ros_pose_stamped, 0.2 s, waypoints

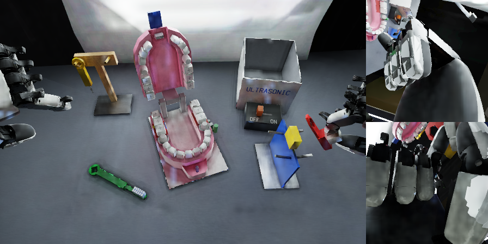R 408 -232 108, -7 59 -80, -59 -67 -45, 11, tips 39 90 67, 40 54 73, 25 72 4, 39 72 -9, 54 69 -26. L 405 274 207, 0 -39 -92, 34 -87 36, 54, tips 28 -109 72, 31 -32 74, 17 -69 6, 32 -69 -7, 46 -70 -20. Camera 180 42 485, 59 3 -81, -1 -100 -5
right_pose: {position: {x: 0.4082, y: -0.2317, z: 0.1077}, orientation: {x: -0.905, y: 0.287, z: 0.128, w: 0.287}}
right_gripper: {position: 0.0113}
right_thumb: {thumb_x: 0.0389, thumb_y: 0.0897, thumb_z: 0.0667}
right_index: {index_x: 0.0401, index_y: 0.0542, index_z: 0.0727}
right_middle: {middle_x: 0.0252, middle_y: 0.0724, middle_z: 0.0042}
right_ring: {ring_x: 0.0395, ring_y: 0.0723, ring_z: -0.0086}
right_little: {little_x: 0.0544, little_y: 0.0688, little_z: -0.0257}
left_pose: {position: {x: 0.4048, y: 0.2740, z: 0.2065}, orientation: {x: 0.966, y: 0.168, z: -0.035, w: 0.194}}
left_gripper: {position: 0.0538}
left_thumb: {thumb_x: 0.0276, thumb_y: -0.1094, thumb_z: 0.0718}
left_index: {index_x: 0.0309, index_y: -0.0321, index_z: 0.0737}
left_middle: {middle_x: 0.0174, middle_y: -0.0688, middle_z: 0.0059}
left_ring: {ring_x: 0.0315, ring_y: -0.0690, ring_z: -0.0075}
left_little: {little_x: 0.0459, little_y: -0.0697, little_z: -0.0203}

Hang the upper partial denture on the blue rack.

right_pose: {position: {x: 0.4059, y: -0.2353, z: 0.0998}, orientation: {x: -0.917, y: 0.262, z: 0.115, w: 0.276}}
right_gripper: {position: 0.0000}
right_thumb: {thumb_x: 0.0389, thumb_y: 0.0898, thumb_z: 0.0667}
right_index: {index_x: 0.0401, index_y: 0.0540, index_z: 0.0728}
left_pose: {position: {x: 0.4049, y: 0.2740, z: 0.2067}, orientation: {x: 0.966, y: 0.168, z: -0.035, w: 0.194}}
left_gripper: {position: 0.0590}
left_thumb: {thumb_x: 0.0279, thumb_y: -0.1086, thumb_z: 0.0717}
left_index: {index_x: 0.0310, index_y: -0.0329, index_z: 0.0735}
